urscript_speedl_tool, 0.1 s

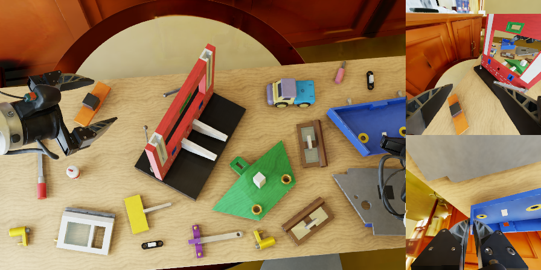R 402 945 300, 22 71 67, -95 0 32, 4. L -184 874 325, 74 53 43, 50 0 -86, 79. Camera 1064, 0 96 29, 100 0 0

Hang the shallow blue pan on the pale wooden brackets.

speedl(in_tool([-0.013, -0.001, -0.010, 0.00, 0.00, 0.00]), a=5) # right
rq_move(255) # right
speedl(in_tool([0.000, 0.000, 0.000, 0.00, 0.00, 0.00]), a=5) # left
rq_move(0) # left
